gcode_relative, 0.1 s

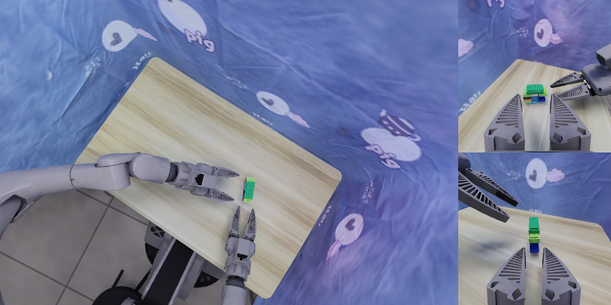R 427 -156 83, 79 19 -59, 23 -97 0, 45. L 492 -71 162, 16 -74 -66, -98 -22 1, 77. Camera 498 -51 1012, 11 5 -99, 43 -90 0

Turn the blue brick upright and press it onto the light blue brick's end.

T1 G91 G1 X-2.9 Y-0.7 Z-0.5 A-0.1 B-0.2 C-0.2 S47.0
T2 G91 G1 X-1.5 Y2.8 Z-1.8 A-0.7 B0.1 C-0.1 S78.5
